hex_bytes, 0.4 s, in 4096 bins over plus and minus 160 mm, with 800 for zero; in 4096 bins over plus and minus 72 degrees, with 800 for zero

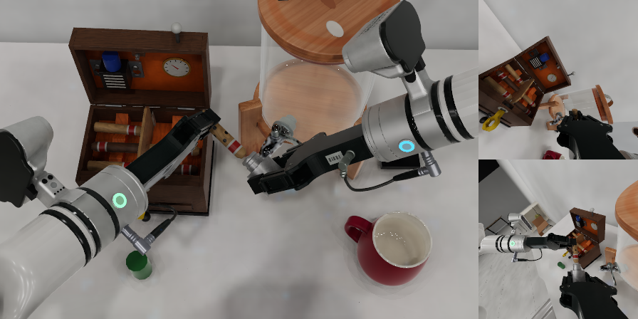R 34 554 254, -72 69 3, 48 47 74, 34. L -39 531 304, 52 41 75, 46 -87 16, 13. Camera 768, 0 90 44, 100 0 0

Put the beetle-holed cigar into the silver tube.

7FB800805800800800AEA7118028018057FE801DDC
